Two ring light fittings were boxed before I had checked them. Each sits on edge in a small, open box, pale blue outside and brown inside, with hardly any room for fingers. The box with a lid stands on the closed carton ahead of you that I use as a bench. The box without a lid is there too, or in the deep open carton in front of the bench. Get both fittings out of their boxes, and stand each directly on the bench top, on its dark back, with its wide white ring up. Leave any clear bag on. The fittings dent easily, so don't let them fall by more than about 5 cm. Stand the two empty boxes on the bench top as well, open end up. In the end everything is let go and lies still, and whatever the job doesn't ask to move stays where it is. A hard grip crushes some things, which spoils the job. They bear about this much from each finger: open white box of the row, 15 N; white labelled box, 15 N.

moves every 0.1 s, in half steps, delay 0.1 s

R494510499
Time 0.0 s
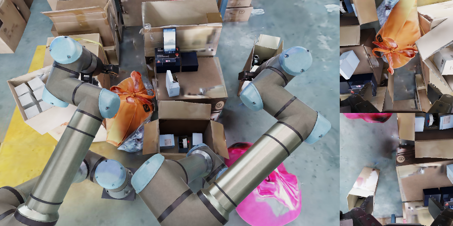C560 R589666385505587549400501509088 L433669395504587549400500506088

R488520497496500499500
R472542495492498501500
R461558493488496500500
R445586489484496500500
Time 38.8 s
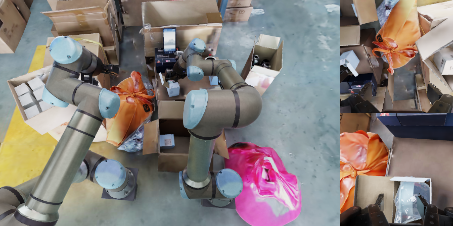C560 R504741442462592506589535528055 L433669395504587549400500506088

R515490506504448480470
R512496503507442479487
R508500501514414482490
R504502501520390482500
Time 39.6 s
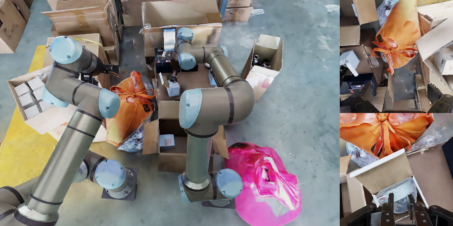C560 R507738442484599496510506599024 L433669395504587549400500506088

R502504498504470497517
R502502496502480498517
R501506494502490498533
R501508492502490498520
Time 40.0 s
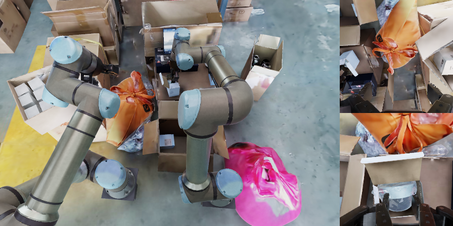C560 R507739442487599496486502599041 L433669395504587549400500506088

R501508494502494498525
R501508496500496498511
R500504498500498500511
hold
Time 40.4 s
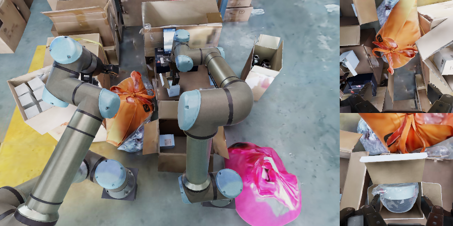C560 R507740441488599497482501598068 L433669395504587549400500506088

hold
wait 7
R502488500500502500500
R502476498500506502500
R502462498498512504500
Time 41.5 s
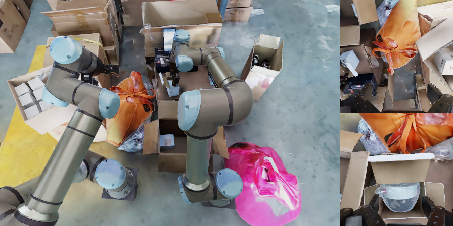C560 R507740441488599497482501598071 L433669395504587549400500506088

R502454496497516506500
R503468488497534510500
R506484481498548516500
R507506465500584528512
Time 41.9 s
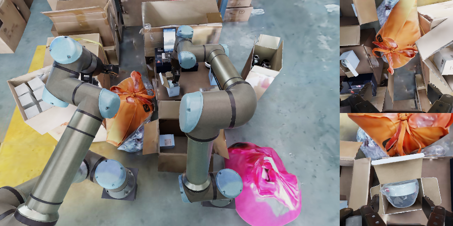C560 R508734439483599497497503600071 L433669395504587549400500506088

R510510455505608537512
R508514453517620542516
R509512461527612540505
R505522476538594535505
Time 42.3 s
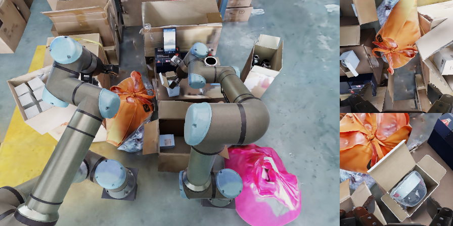C560 R509736432466592520558503581085 L433669395504587549400500506088

R506532487544580534500
R505546495547564526500
R501536494532540516500
R501544494534538514500
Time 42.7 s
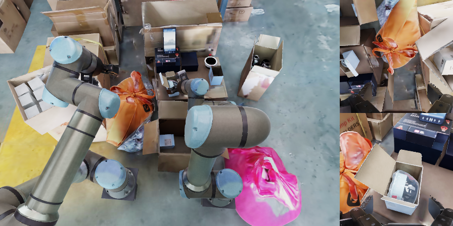C560 R511742430469574560589501545088 L433669395504587549400500506088

R500538498533532512500
R501546494533534512500
R499524496518518504500
R498510498506506501500
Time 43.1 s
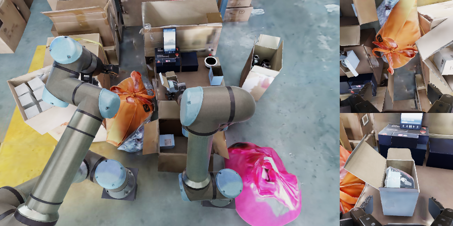C560 R511748430479559578597500526088 L433669395504587549400500506088

hold
hold
hold
hold
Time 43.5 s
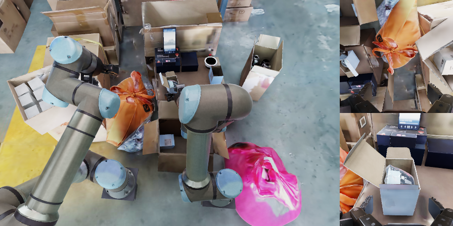C560 R511749430480557579597500525088 L433669395504587549400500506088

R497508508
R494518515
R490530531
R487536537500502500500
R490532535
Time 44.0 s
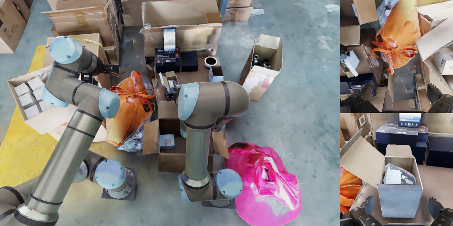C560 R510752433480558579597500525088 L433669395504587549400500506088

R491526527
R494512515500502500478
R495506507500502500478
R498500502500500500480
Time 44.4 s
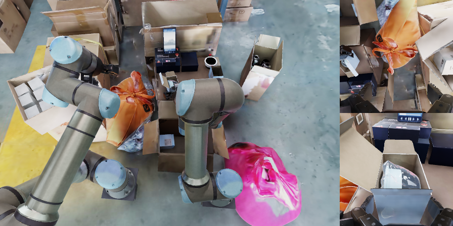C560 R509757437481558579597500523078 L433669395504587549400500506088

hold
hold
hold
R500494500492502499500
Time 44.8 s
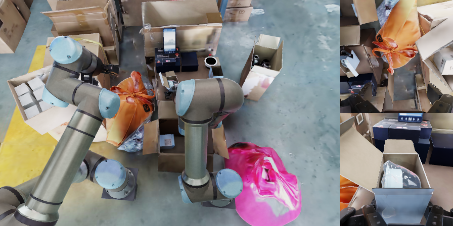C560 R509757437481558579597500524067 L433669395504587549400500506088

R500486500482502496500
R502472502465504492500
R501460506453504490500
R499452506439508488500
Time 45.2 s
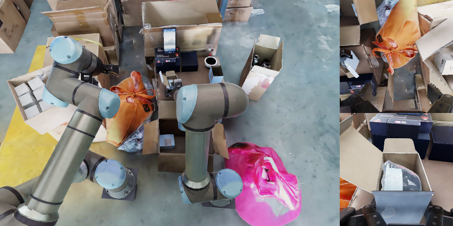C560 R509755438484570570598500522067 L433669395504587549400500506088

R499454506433508488500
R497460506431508485500
R499466506433506488500
R498478504435508490500
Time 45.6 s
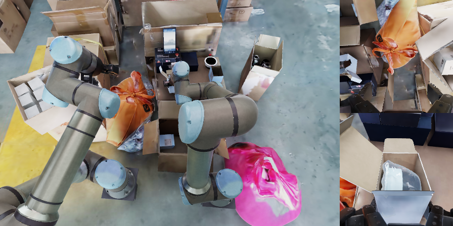C560 R509747439494593536599500517067 L433669395504587549400500506088

R498490504435510492500
R498500504433510491500
R495504505431510491500
R497510506436508494500
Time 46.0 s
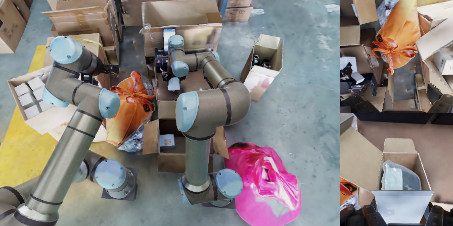C560 R509746439501600494599500511067 L433669395504587549400500506088

R499514506444506495500
R501516504454502496500
R499514504460502497500
R500512500466500498500
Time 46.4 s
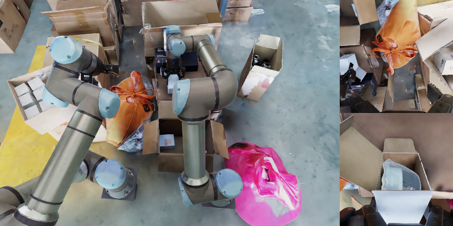C560 R508748440504592460600500508067 L433669395504587549400500506088

R500512498470500498500
R500508498478500499500
R501508496484502500500
R501508496492500501521
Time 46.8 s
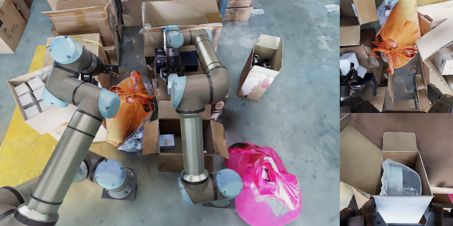C560 R508749440504583445600500508067 L433669395504587549400500506088

R502508496496500499521
R502506498498500500520
R500502500498500500506
R500500498508500501500
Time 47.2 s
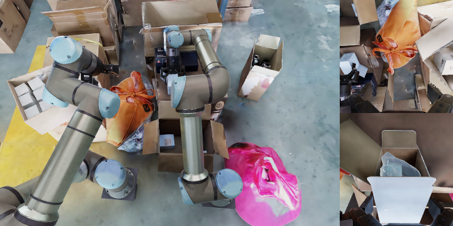C560 R509750440504582443600500507088 L433669395504587549400500506088

R501500496520500503500
R502494486542500503500
R500490484558500505500
R501488480576500506500
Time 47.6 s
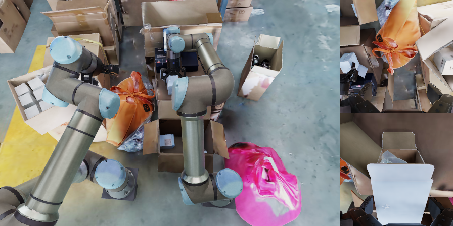C560 R509751439503590457600500507088 L433669395504587549400500506088

R500490482586500507500
R500492484596500506500
R500496488592500508500
R499496492564500504500
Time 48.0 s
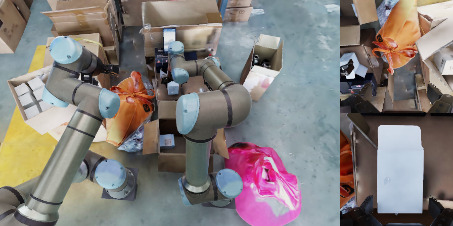C560 R509750436499599510600500507088 L433669395504587549400500506088

R499500494564500506500
R498504502566500504500
R499506494560500506500
R498504498554500505500
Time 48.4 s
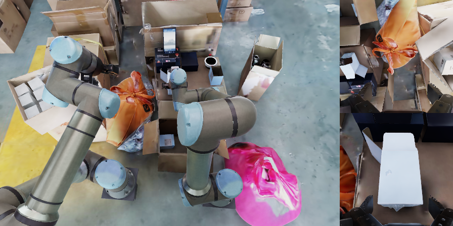C560 R509750436496586551600500507088 L433669395504587549400500506088

R500508500554500505500
R500512500550500502500
R500508500536500503500
R498504500516500502500
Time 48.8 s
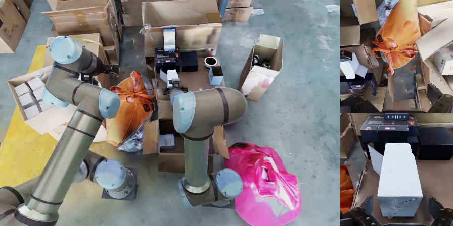C560 R509751436495565575600500507088 L433669395504587549400500506088

R498504498506500501500
hold
hold
hold
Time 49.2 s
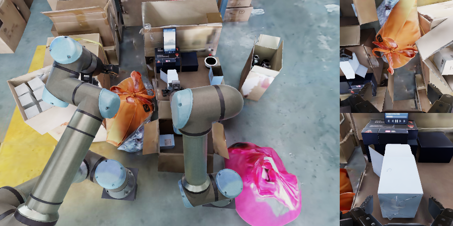C560 R509752436494562578600500507088 L433669395504587549400500506088

hold
R497502510
R497506520
R496510528
R497512526
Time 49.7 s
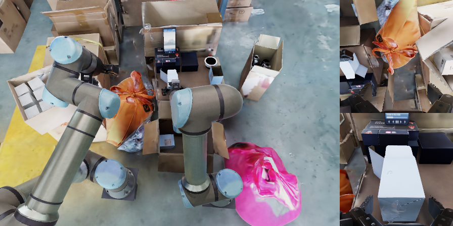C560 R508752438494562579600500507088 L433669395504587549400500506088

R500508518500500500478
R501504508500500500478
R502502502500500500479
hold
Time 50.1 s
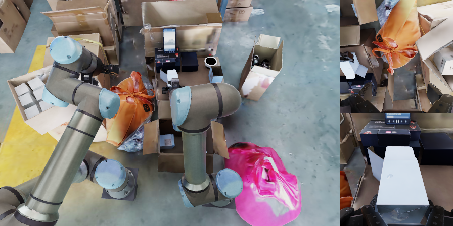C560 R508753441494562579600500507068 L433669395504587549400500506088

hold
hold
R500494498495500509500
R499484496492500517500
R493470491483502536500
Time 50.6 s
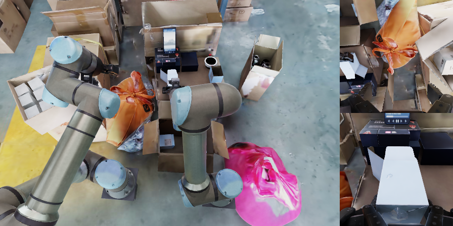C560 R508753441492563578600503507067 L433669395504587549400500506088

R491460489478504546500
R491456489472506559500
R491460489472508561500
R493472489472512565500
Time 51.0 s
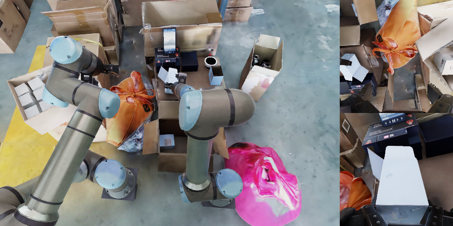C560 R506746439474568568594533502067 L433669395504587549400500506088

R495480489474514563500
R497492490475518569500
R496498487477520574500
R498510486476524580500
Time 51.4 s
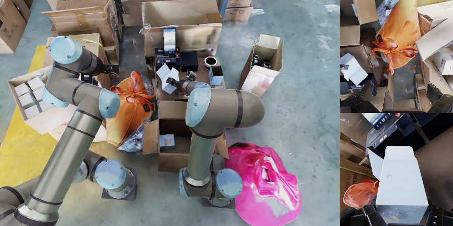C560 R505743437452563561571569486067 L433669395504587549400500506088

R498514486476526580500
R502518488475528573500
R499518490474528565500
R501512496474524549500
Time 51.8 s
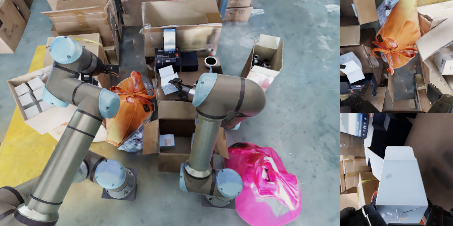C560 R505745435436544562528590465067 L433669395504587549400500506088

R500508500475518537500
R503496508473510519500
R502492514468506510500
R502484518465504504500
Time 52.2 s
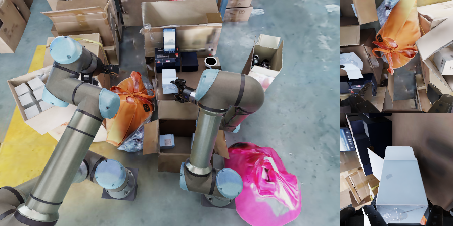C560 R505746435433541562504585448067 L433669395504587549400500506088

R497484520464504501500
R497482522466504500500
R497482522466502498500
R497486520470500498500
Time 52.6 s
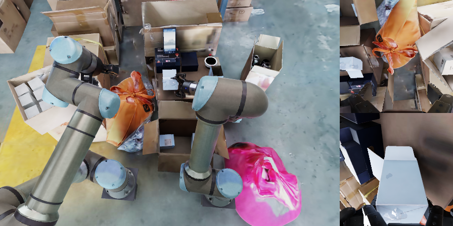C560 R505744439435554553502571430067 L433669395504587549400500506088

R497486520470500498500
R497488520474500499500
R497488520474500499500
R498492516482500498500
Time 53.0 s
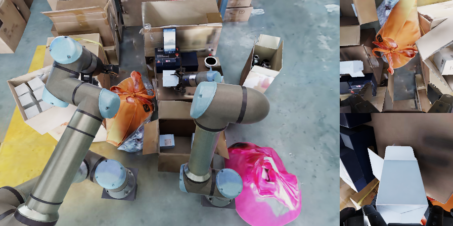C560 R505742443435564542502557418067 L433669395504587549400500506088

R497494512486500498500
R497496506494500499500
R498496502
hold
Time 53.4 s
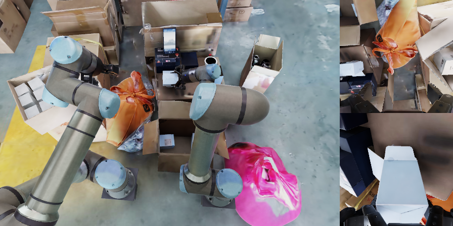C560 R505742445436567537503550413067 L433669395504587549400500506088

hold
R499498494506500501500
R500498488512500502500
R501502474522500501500
R504502468526500501500
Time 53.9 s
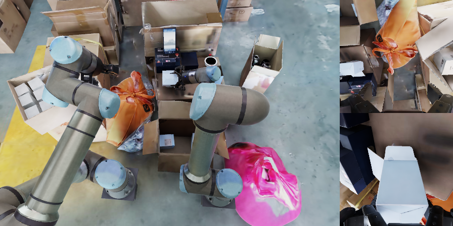C560 R505741443435565540503554416067 L433669395504587549400500506088

R505504462528500502500
R505504464524500503500
R505506460520500503500
R503504458516500502500
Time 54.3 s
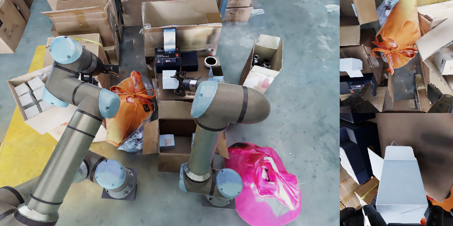C560 R505741437435557550502567426067 L433669395504587549400500506088

R504502456510500501500
R504502454
R506498454
R506494454
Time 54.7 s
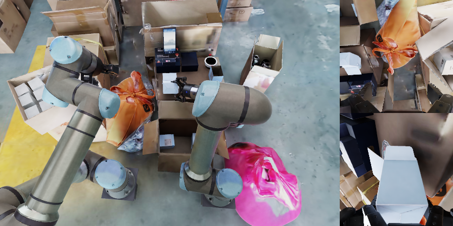C560 R506742429434553553502572430067 L433669395504587549400500506088

R505488458504500501500
R503486460506500501500
R502484468508500499500
R504486472508500499500
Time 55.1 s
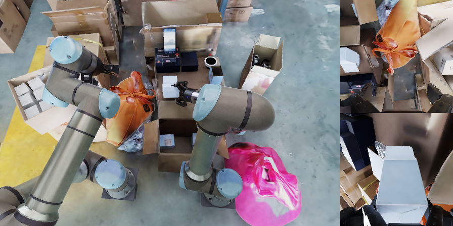C560 R506740421434552554502573432067 L433669395504587549400500506088

R504492486
R503496494
hold
hold
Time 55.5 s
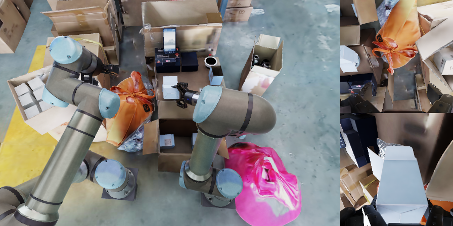C560 R507738419434550556502575434067 L433669395504587549400500506088

hold
R501492494502502500500
R501484490506502501500
R503472480510500501500
R503466478514500502500
R505472478516498498500
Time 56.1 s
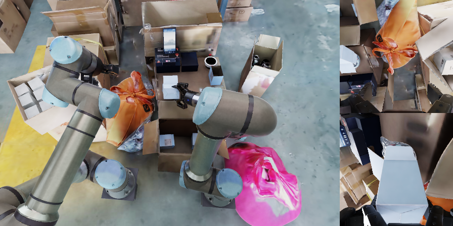C560 R507735417434547558501578438067 L433669395504587549400500506088

R506484485519496496500
R525488495523486479500
R540488501527476465500
R557484509531470445500
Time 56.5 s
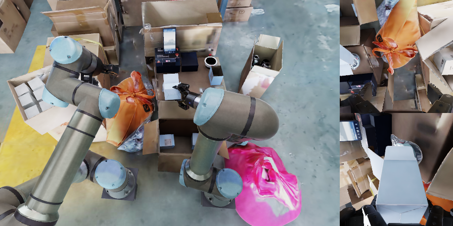C560 R509731414434545560510585448067 L433669395504587549400500506088

R561486514532468440500
R564492522535468432500
R563502530535470430500
R568520551538472420500
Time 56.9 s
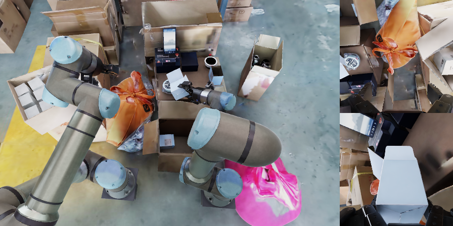C560 R520729417442557558552581472067 L433669395504587549400500506088

R570532565539474414500
R565548575537480412500
R557554574535484418500
R535556561526490435500
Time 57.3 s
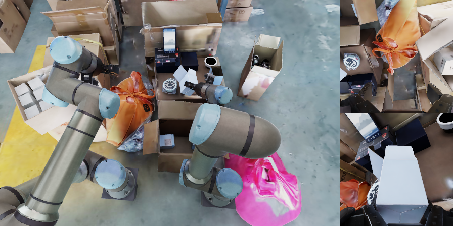C560 R533735429467567567589546499067 L433669395504587549400500506088

R516550546520494450500
R498548530515498464500
R495548526514498470500
R495546522511498475500
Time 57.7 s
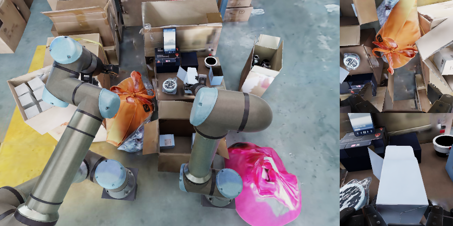C560 R536744437485565575599515506067 L433669395504587549400500506088

R497544520511498477500
R498532512506500483500
R497524508503500488500
R498510504501500496522
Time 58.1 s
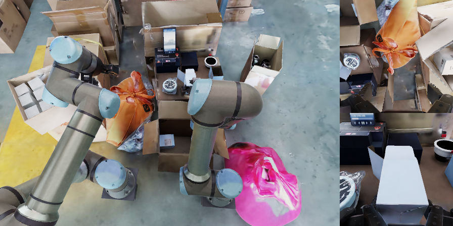C560 R535751440493562578600501507067 L433669395504587549400500506088

R498508502500500498522
R500502500500500500520
R500502500500500500507
R500500500492500499500
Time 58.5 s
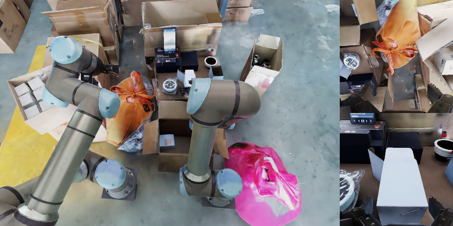C560 R535752441494562578600500507088 L433669395504587549400500506088

R500498498482500498500
R500490498460500497500
R499484496444500497500
R500480498432500495500
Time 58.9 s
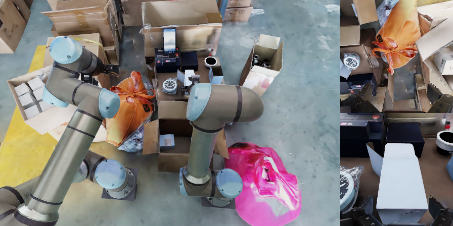C560 R535752440495574567600500507088 L433669395504587549400500506088

R501486496450500496500
R500486498442498495500
R498492500434498496500
R498486504442498495500
